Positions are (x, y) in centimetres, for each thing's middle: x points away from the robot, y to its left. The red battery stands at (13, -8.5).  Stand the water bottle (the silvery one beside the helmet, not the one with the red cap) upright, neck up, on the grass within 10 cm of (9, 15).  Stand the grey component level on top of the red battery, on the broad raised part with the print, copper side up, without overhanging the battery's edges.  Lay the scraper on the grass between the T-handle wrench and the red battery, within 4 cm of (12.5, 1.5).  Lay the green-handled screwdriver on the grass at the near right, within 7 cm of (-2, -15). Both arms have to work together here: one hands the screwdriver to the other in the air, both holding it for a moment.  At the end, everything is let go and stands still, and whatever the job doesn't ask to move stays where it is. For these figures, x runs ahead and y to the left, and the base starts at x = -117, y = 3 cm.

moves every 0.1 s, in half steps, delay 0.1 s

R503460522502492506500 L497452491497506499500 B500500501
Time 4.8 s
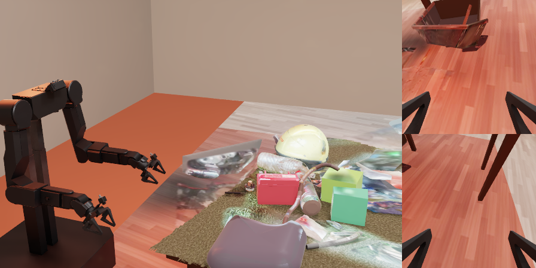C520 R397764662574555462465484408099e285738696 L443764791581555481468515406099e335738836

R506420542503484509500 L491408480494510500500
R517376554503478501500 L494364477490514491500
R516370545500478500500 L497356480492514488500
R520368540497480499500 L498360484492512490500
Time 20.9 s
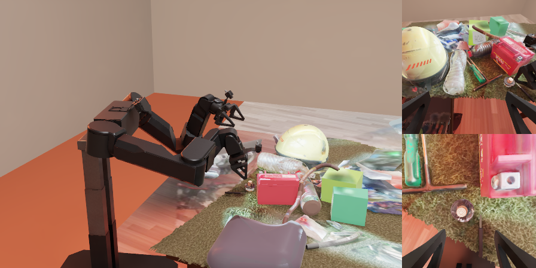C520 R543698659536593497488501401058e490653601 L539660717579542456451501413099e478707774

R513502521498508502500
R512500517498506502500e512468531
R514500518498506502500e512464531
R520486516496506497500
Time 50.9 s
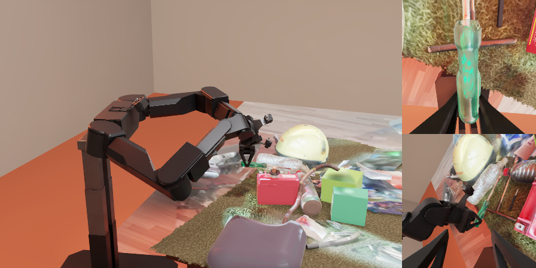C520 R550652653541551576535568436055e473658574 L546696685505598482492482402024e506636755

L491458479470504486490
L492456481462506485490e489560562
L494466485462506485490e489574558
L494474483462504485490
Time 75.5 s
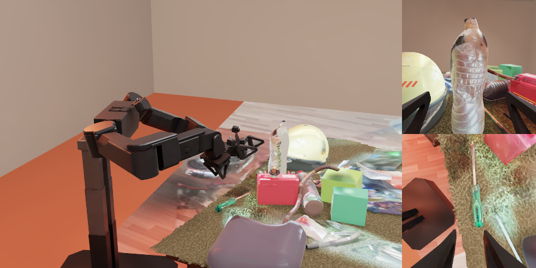C520 R515683626522595521569501428035e451627560 L563682706588472462461501408098e484683789

hold
hold
hold
hold
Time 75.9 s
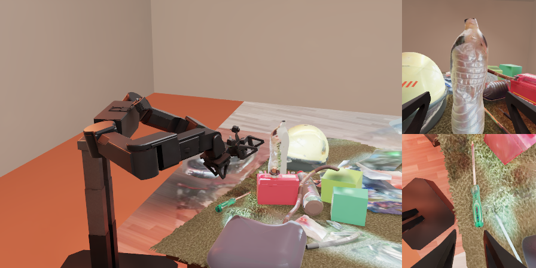C520 R515683626522595521569501428035e451627560 L563682706588472462461501408098e484683789

hold
hold
hold
hold
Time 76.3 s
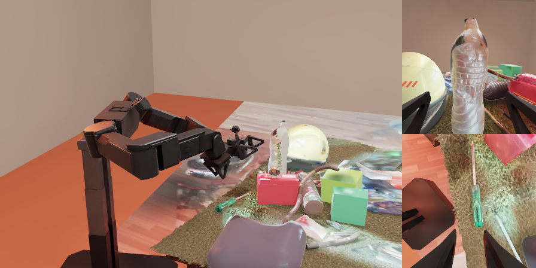C520 R515683626522595521569501428035e451627560 L563682706588472462461501408098e484683789

done
